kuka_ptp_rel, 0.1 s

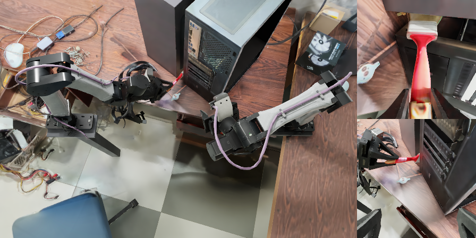R joints 115 100 82 -68 59 86, -5 -117 222, 77 39 -51, 46 -89 0, 74. L joints -77 103 39 36 -14 -102, 141 45 91, 42 -78 -45, 29 -36 89, 20. Camera -287 -6 979, 30 1 -95, 1 -100 -1

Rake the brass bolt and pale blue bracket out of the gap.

R: GRIP(75.2)
L: PTP_REL {A1 0.08, A2 0.64, A3 -0.13, A4 0.83, A5 0.17, A6 0.12}
L: GRIP(0.0)
